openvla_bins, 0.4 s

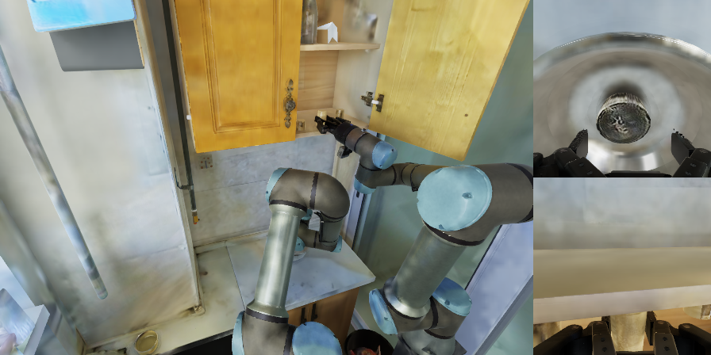R 211 -228 995, -50 -54 68, -86 25 -44, 37. L 126 347 1384, -14 63 77, -93 18 -31, 88. Camera 1055, 0 -87 -49

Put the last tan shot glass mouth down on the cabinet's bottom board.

127 129 131 128 128 128 1 128 131 130 126 128 129 255
